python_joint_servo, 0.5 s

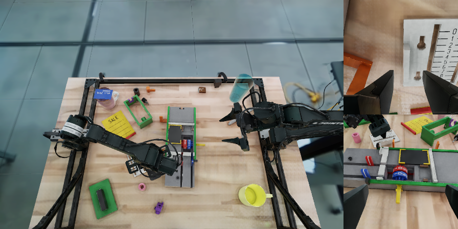R joints -3 39 32 -27 -3 -3, 7 -196 195, -1 85 -53, 100 1 0, 81. L joints -18 120 89 -70 -11 49, -72 121 58, 23 10 -97, -39 92 0, 30. Camera -262 10 937, 42 0 -91, 0 -100 -1
right.servo_j([-0.045, 0.689, 0.566, -0.463, -0.060, -0.047])
right.gripper.move(0.081)
left.servo_j([-0.319, 2.094, 1.557, -1.222, -0.186, 0.853])
left.gripper.move(0.030)

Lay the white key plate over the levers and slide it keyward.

left.servo_j([-0.314, 2.093, 1.523, -1.189, -0.187, 0.859])
left.gripper.move(0.027)
